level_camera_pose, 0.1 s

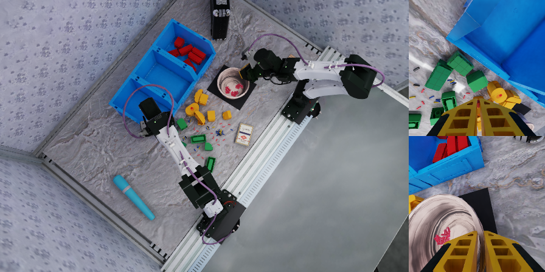R 170 1225 529, -64 72 27, 63 30 72, 6. L -134 1164 273, 5 97 24, -15 -23 96, 2. Camera 1290, 1 98 20, 100 -1 0
R543806382436572527563530572006 L467791318505597524485477596002

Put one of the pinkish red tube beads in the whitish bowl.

R543806382436572527563530572002 L482791331501596528531473591000
